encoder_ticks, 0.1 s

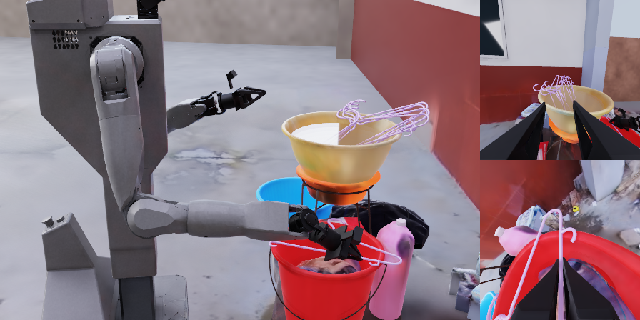R joints -5 -21 -7 81 -65 -32 -18, 675 -449 289, 81 0 -58, -40 -73 -55, 6. L joints -11 28 -18 -137 22 8 -12, 474 95 652, 89 -37 28, -39 -92 2, 45. Torso joints -380. Camera 162 -1767 1090, 12 93 -34, 99 -13 0
1986,1804,1968,2967,1305,1681,1847,6,1918,2366,1838,494,2294,2135,1910,45,-380

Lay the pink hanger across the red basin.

1984,1804,1974,2958,1312,1687,1850,0,1918,2366,1838,494,2294,2135,1910,46,-380
